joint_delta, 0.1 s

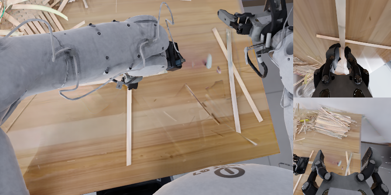R joints -89 -75 91 -127 -74 0 63, 459 -240 204, 82 13 -56, 16 -99 -1, 120. L joints 1 -79 26 -83 14 -11 -59, 360 32 43, 0 0 -100, -100 -2 0, 12. Camera 181 160 857, 14 -20 -97, -17 -97 18

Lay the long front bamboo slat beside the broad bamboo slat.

L523447470576448557469488
